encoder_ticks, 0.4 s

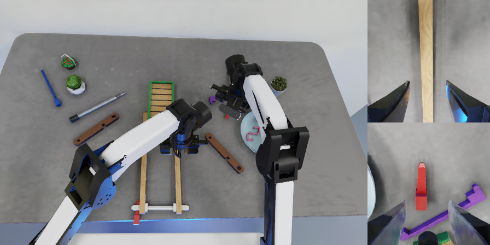R joints 10 134 123 -66 6 -142, 510 -236 59, 19 -7 -98, 48 88 3, 45. L joints -48 136 127 -79 -1 -50, 317 -45 67, 0 0 -100, 3 -100 0, 41. Camera 3 -1 842, 48 -7 -88, -1 -100 8
2166,3577,3449,1298,2113,432,45,1498,3592,3490,1145,2033,1485,41

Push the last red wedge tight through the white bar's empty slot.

2160,3575,3440,1330,2164,438,46,1498,3590,3469,1165,2033,1485,42
